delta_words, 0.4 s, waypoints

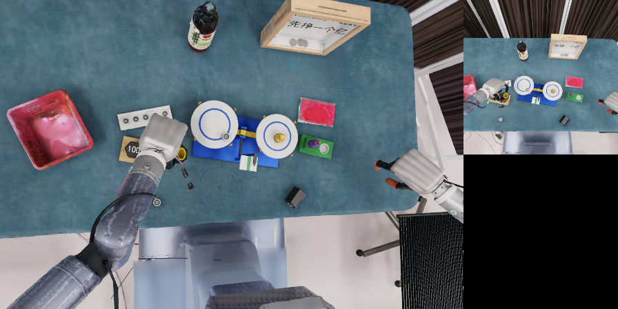R 621 742 -9, -18 97 -18, -71 0 70, 35, tips -14 95 125, -27 130 139, -29 76 89, -43 78 74, -58 79 61. L 56 757 43, 36 87 -34, 35 21 91, 40, tips 7 91 125, 26 126 144, 23 80 76, 40 82 68, 57 81 60. Camera 894, 25 97 5, 97 -25 0

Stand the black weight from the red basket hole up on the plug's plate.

R right 0 open 5t500500500i500499500 L right 58 up 24 away 49 tipnear 2 ccw 2 tipright 25 close 40t500499501i500500500
